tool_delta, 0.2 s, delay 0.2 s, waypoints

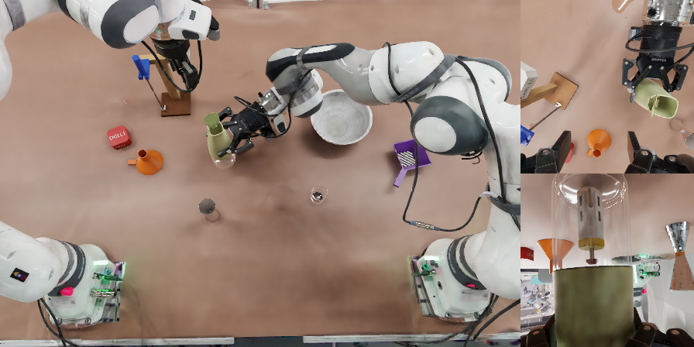R -140 919 412, -84 22 -50, 52 1 -86, 68. L -192 709 497, -2 100 2, 59 3 -81, 60. Camera 1055, -1 94 33, 100 1 0

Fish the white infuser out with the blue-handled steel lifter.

R500499500499500501460 L489465504496500469494
